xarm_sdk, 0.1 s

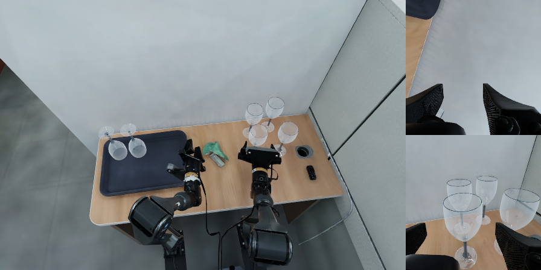R 298 -232 182, 93 -24 -27, -25 -97 0, 99. L 322 35 194, 99 -11 -6, 10 49 87, 55. Camera -173 26 1047, 54 -4 -84, -11 -99 -3
right.set_servo_cartesian([298.4, -231.6, 182.2, -179.7, -74.5, -14.9])
right.set_gripper_position(846)
left.set_servo_cartesian([322.3, 35.3, 194.0, 93.7, 29.8, 85.4])
left.set_gripper_position(470)

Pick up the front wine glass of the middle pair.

right.set_servo_cartesian([338.2, -241.7, 169.7, -179.2, -73.4, -15.2])
left.set_servo_cartesian([322.3, 35.2, 193.9, 93.7, 29.9, 85.3])
left.set_gripper_position(477)
